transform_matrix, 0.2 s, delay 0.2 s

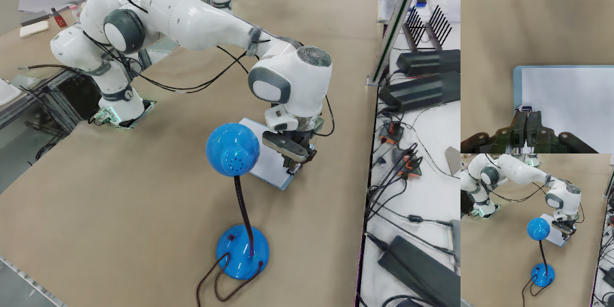R 769 -78 44, -5 -1 -100, -97 22 5, 0. Camera 851 -542 648, -35 55 -75, 90 42 -12
matrix: -0.223 -0.973 -0.054 0.769 -0.975 0.224 -0.014 -0.078 0.025 0.049 -0.998 0.044; gripper: 0.000

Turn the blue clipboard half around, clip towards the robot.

matrix: -0.223 -0.973 -0.053 0.779 -0.975 0.223 0.011 -0.077 0.001 0.054 -0.999 0.055
